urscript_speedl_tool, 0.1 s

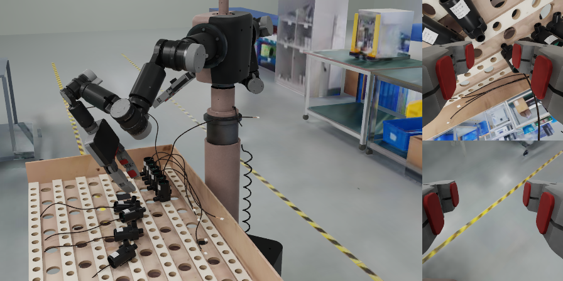R -283 703 2541, -70 65 29, 38 -1 93, 106. L -294 768 1642, 43 87 24, 11 -31 94, 65. Base. Camera 896, 0 34 94, 100 0 0

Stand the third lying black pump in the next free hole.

speedl(in_tool([0.000, 0.000, 0.000, 0.00, 0.00, 0.00]), a=5) # right
rq_move(0) # right
speedl(in_tool([0.054, -0.024, -0.029, 0.18, 0.23, -0.68]), a=5) # left
rq_move(89) # left
set_base([0.000, 0.000, 0.00])
